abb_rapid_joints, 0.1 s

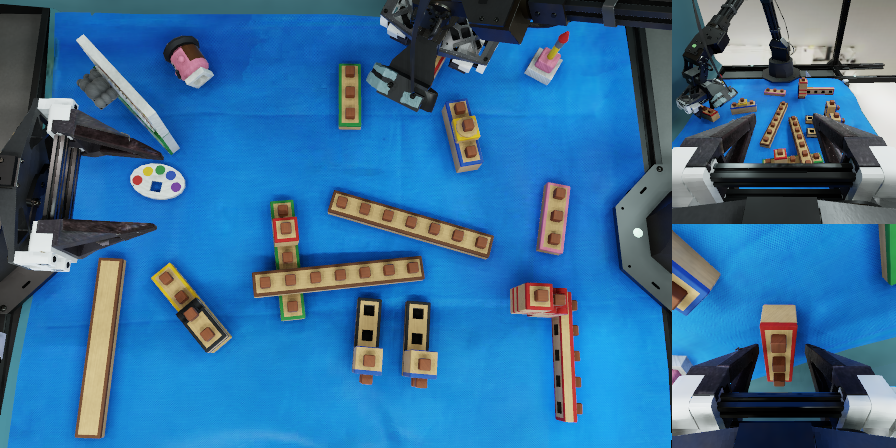R joints -32 23 10 -18 58 -84, 273 -137 26, 22 -13 -97, 48 88 0, 52. L joints -1 -54 70 0 -12 -1, -9 189 258, -2 -100 -5, -100 2 0, 63. Camera -163 15 770, 23 -1 -97, 0 -100 1
T_ROB_R: MoveAbsJ [-31.9,22.7,9.6,-17.7,57.7,-83.8], vmax, fine, tool0;
T_ROB_R: g_MoveTo 51.5;
T_ROB_L: MoveAbsJ [-1.4,-54.4,70.5,0.1,-12.3,-0.7], vmax, fine, tool0;
T_ROB_L: g_MoveTo 63.4;

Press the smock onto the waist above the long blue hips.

T_ROB_R: MoveAbsJ [-32.3,23.8,9.9,-18.0,56.4,-83.8], vmax, fine, tool0;
T_ROB_R: g_MoveTo 51.8;
